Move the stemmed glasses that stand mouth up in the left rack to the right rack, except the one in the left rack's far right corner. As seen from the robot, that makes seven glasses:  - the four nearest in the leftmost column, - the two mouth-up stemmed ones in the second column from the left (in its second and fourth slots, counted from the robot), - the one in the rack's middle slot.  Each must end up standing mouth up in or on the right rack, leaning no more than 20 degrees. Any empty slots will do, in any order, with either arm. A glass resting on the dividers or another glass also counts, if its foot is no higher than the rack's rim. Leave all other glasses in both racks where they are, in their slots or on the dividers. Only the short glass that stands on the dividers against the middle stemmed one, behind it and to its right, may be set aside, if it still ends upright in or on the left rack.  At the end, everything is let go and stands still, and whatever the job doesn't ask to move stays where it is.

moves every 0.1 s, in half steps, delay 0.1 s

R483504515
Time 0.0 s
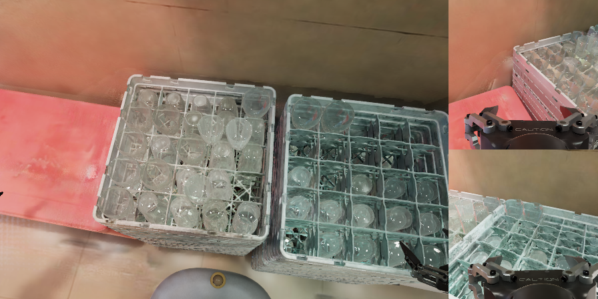C568 R604677268477552583596499527101e577646128 L354685303555559560577493437101e356658178

R467506532499498502500
R437510555503492503500e536476519
R422514570507492502500e545470527
R402526580503490503500
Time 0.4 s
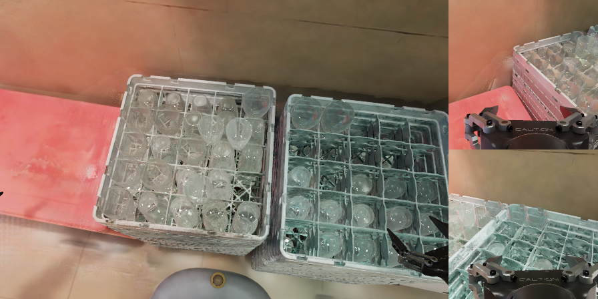C568 R596678277475550583596499529101e582645131 L354685303555559560577493437101e356658178

R392524589505488505500
R384522589505486503500
R383522585502486501500e589472595
R376518576501484502500e591460607
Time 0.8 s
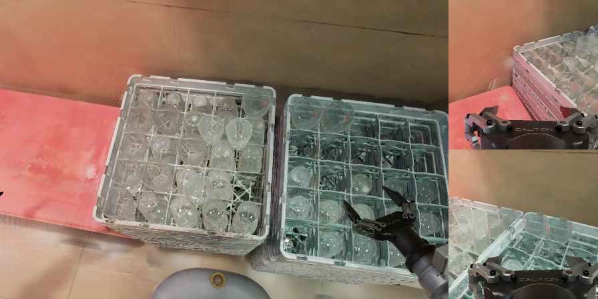C568 R576683296469546583594500535101e597643144 L354685303555559560577493437101e356658178

R372526563498482501500
R367522552500482500500
R362520543500482500500
R356518528498482501500
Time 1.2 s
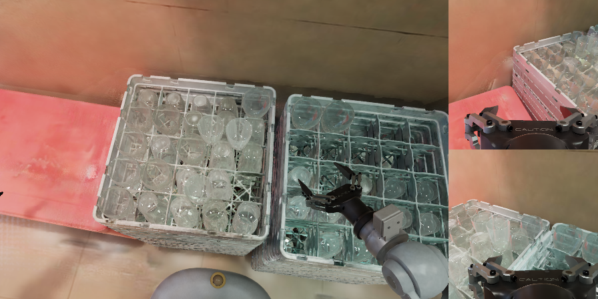C568 R550687310460546579589500545101e613635170 L354685303555559560577493437101e356658178

R357518515498482499500
R354516499499482498500
R354516489498482501500
R354514475496482499500
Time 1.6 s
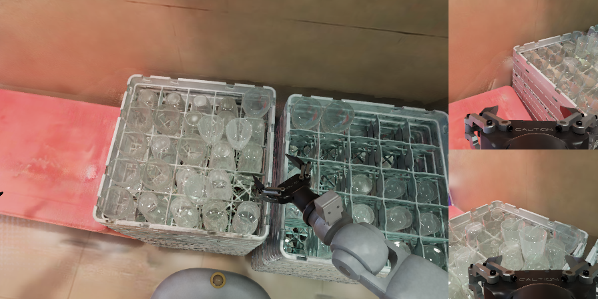C568 R521690314451546574584500555101e618625203 L354685303555559560577493437101e356658178

R358512467495482497500
R357506457493482496500
R358506455490482493500
R358504453490482493500
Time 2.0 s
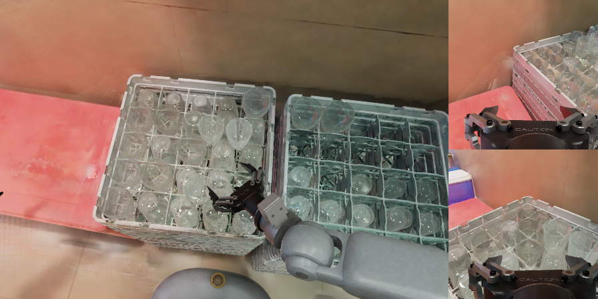C568 R488693307444552565576501565101e607620240 L354685303555559560577493437101e356658178

R361502456492484492500
R361502458492484492500
R360502461493484491500e370512622
R363502464493488491500e360518606
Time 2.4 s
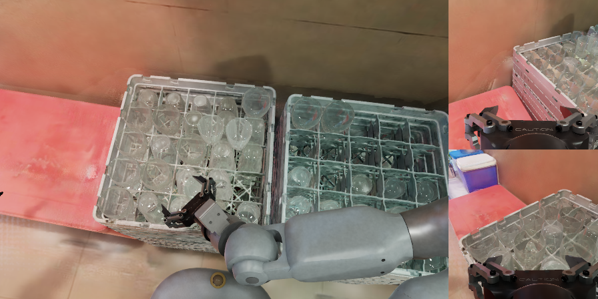C568 R463694299442560555569501572101e588618266 L354685303555559560577493437101e356658178

R360504461492488492500
R372518472492490492500
R384532485492494492500
R416548503494496493500
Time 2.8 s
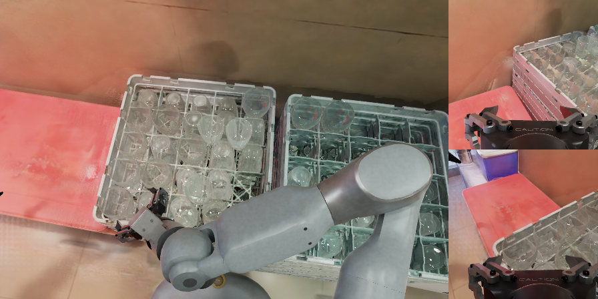C568 R436698291442567546563501577101e560622283 L354685303555559560577493437101e356658178

R442556514496498495500e442566516
R470554519e473572508
R480544512
R492522508
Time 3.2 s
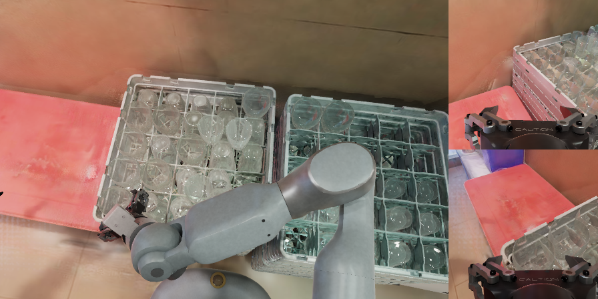C568 R425708293444570544562501578101e547632287 L354685303555559560577493437101e356658178

R498510501
hold
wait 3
R489514511
R477530521
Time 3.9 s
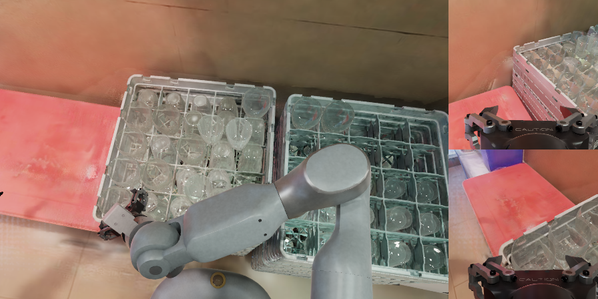C568 R424710294444570544562501578101e546634287 L354685303555559560577493437101e356658178

R477542523
R481548520e485542498
R491540513e493540498
R501532502
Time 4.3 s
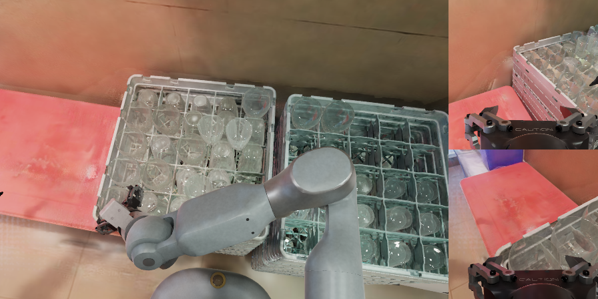C568 R420717298444570544562501578101e542639287 L354685303555559560577493437101e356658178

R500514500500500500471
R500504500500500500471
R500500500500500500479
R500500500500500500487
